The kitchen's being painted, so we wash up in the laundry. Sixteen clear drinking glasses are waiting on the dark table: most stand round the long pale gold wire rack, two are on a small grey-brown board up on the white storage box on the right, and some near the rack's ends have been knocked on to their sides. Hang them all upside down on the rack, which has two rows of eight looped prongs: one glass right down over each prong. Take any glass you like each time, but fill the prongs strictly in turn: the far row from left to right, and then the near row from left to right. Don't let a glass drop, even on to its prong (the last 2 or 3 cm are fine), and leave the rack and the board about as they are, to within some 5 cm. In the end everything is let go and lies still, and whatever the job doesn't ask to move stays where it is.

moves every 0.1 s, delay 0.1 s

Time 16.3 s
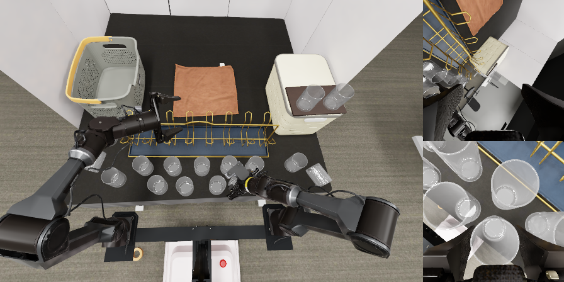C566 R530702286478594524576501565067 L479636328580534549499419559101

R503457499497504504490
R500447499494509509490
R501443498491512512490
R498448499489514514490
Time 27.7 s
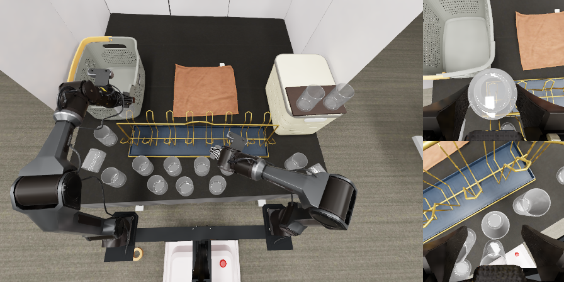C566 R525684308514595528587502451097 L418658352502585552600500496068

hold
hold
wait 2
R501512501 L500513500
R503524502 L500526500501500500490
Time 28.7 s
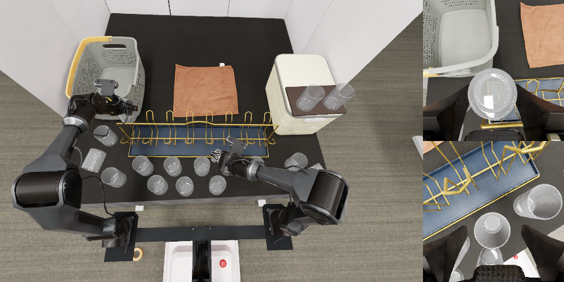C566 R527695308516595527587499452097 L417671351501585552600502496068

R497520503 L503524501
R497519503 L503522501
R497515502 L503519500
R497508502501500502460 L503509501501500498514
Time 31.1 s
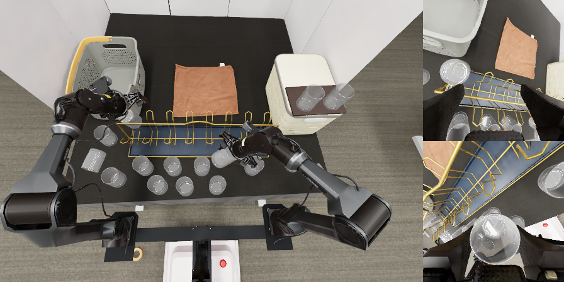C566 R519670310459591511570539440065 L436654344525581553586456526097

R481455518501502529490 L533491482493489477500
R482455521502503529490 L533490483492489477500
R482455522503503529490 L533490483492489477500
R483457523503503529490 L532489484492489477500
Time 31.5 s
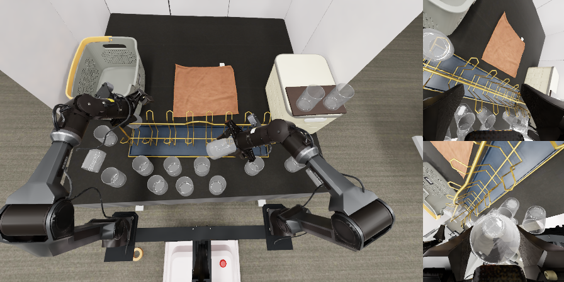C566 R515661314439578510556552436065 L445650340536577553570440538097

R483458524503503529490 L532489484493488477500
R483458524503504529490 L532488486493488477500
R483457523503504529490 L531487486493488477500
R481457522503504529490 L532487487493488477500
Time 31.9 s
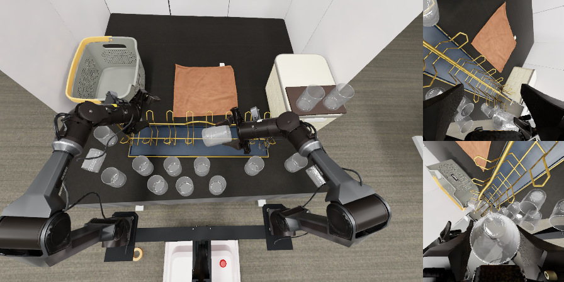C566 R511651323418556515532566432065 L456646335548569554545427552097

R479458522503504529490 L533487486493489477500
R473462519503503525490 L533487487493489478500
R471466514503502521490 L531487489493491480500
R472470510503502517490 L527489491494492484500
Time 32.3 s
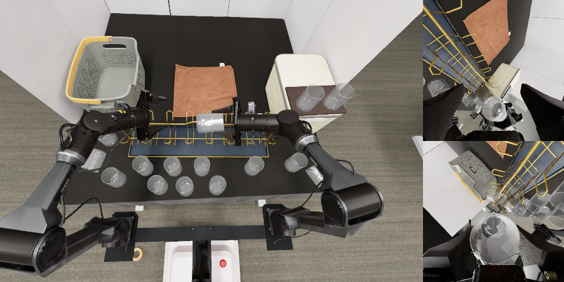C566 R506644330408535519513570430065 L464641331555561557521423561097

R481473506504501512490 L524492494495494488500
R490476504504501508490 L521495495496496492500
R495478502505500506490 L518497496497498494500
R496479501505500505490 L515498497498498496500
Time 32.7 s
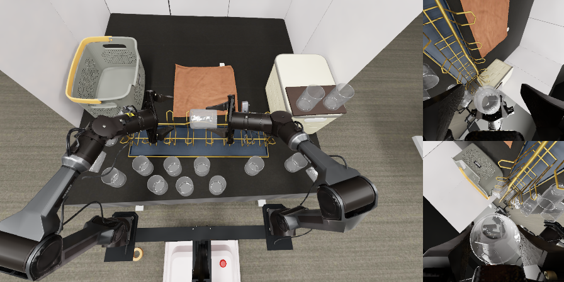C566 R500642332406527521504570429065 L473638330559555559504424565097

R495479501505499505490 L513499497499499497500
R495479501504499505490 L511499497498499497500
R496482500503499504490 L510500497
R498488498502499503490 L511500497498499498500
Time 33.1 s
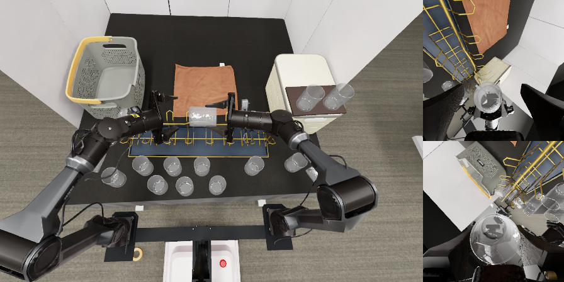C566 R499639333405524522502572431065 L477637329560553560500425566097

R499493497 L509500498
R499495497 L506500499
R500497498 L504501500
R500497499 L503501500
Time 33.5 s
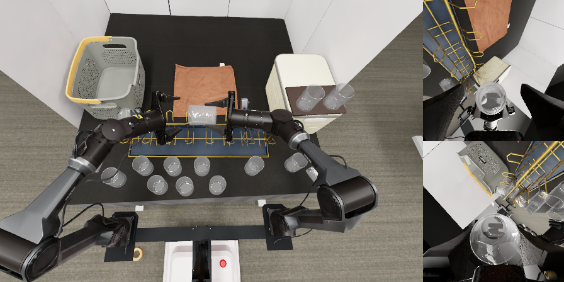C566 R499637332405522521501573431065 L478637329560552560498426567097

L503501499
L502501500
hold
hold
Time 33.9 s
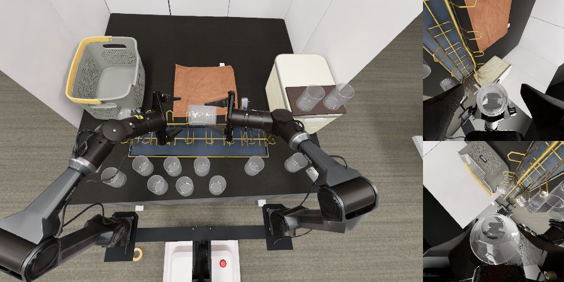C566 R499637332405522521501573432065 L479637329561553560498426567097

hold
R500501500 L513499499
L524499497500498501500
L531499498
L532499499500497501500
L525499501
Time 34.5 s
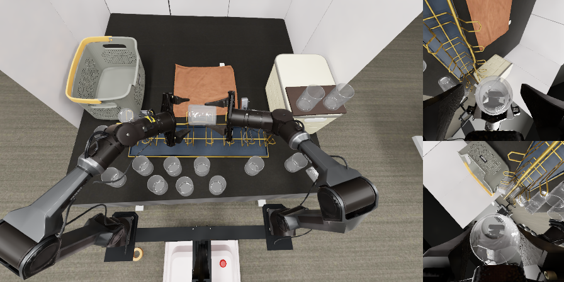C566 R499637332405522521501573432065 L487637328560554560499426567097

L519499502
L510499502500499500460
L504500502500499499460
L501500501500499500474
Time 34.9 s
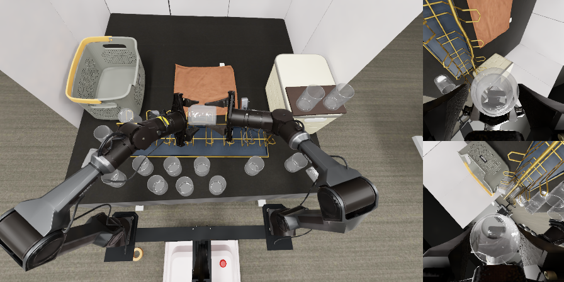C566 R499637332405522521501573432065 L493637328558554560499426567083

L500501500500500500492
L500501500500500500492
L500501500500500500492
R500500500500501500528
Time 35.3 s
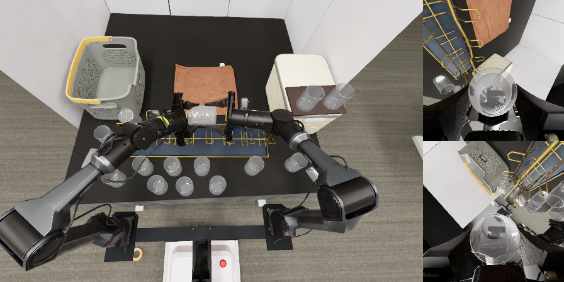C566 R499637332405522521502573432065 L493636328558554561498426567065

R500500500500501500528
R500502501500500500517
R501507501 L500495500
R501508501 L500493500
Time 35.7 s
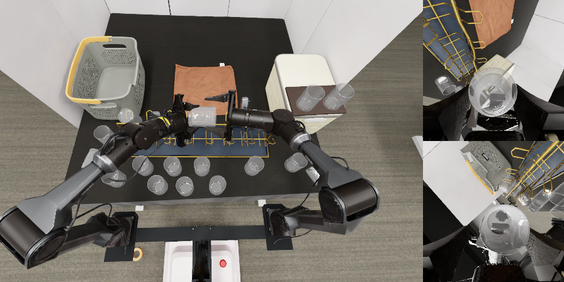C566 R499634332404519522500574432091 L494639328558555560499427568065

R501507501 L500494500
R500507501 L500494500
R510506501 L491494500
R520506500 L482494500
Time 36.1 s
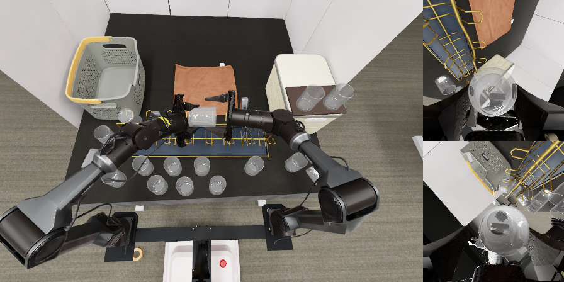C566 R499635332404520521500574432091 L494638328558555560499427568065

R530507499500500496500 L471498501502501502490
R536509496500499494500 L462503504501502506490
R537513491501499487500 L461507508502505512490
R536518486501498482500 L462510511502507517490
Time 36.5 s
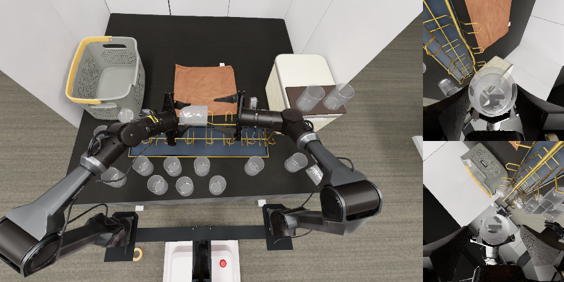C566 R507637333405523521503574433091 L487637328558555560501426567065

R531522484502498478506 L467511514503509520490
R528525483502498476506 L470511517503509522490
R525525484502498475500 L472514519503510524490
R524525486503499475500 L473515519502510525490
